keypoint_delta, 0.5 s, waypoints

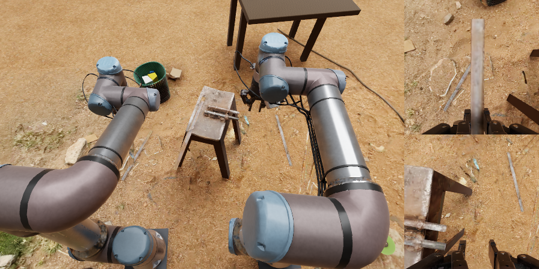R 207 716 565, 2 100 3, 98 -1 -18, 33. L -332 822 597, -5 100 2, 98 5 17, 19. Camera 806, -1 85 52, 100 1 0

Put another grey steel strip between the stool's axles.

R686580530498501492508499505 L670413483491500493527502515
